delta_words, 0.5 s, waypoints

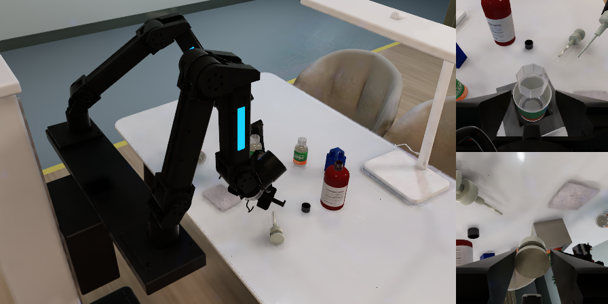R 67 740 875, 12 70 70, -89 -24 39, 36. L 84 765 1098, 52 62 -59, -75 1 -66, 57. Camera 871, 0 57 82, 100 0 0

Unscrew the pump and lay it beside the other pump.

R right 6 down 53 near 31 tipaway 16 ccw 17 tipright 15 close 13 L right 0 tipaway 0 open 1
